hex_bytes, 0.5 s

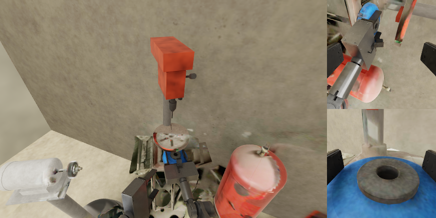R 70 751 591, -17 4 98, 98 0 17, 94. L -37 650 359, 43 30 85, -7 -93 37, 94. Base. Camera 1692, 0 59 81, 100 0 0

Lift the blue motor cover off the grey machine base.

7FC82E8077FC8007F314180080080080080080000C800800800
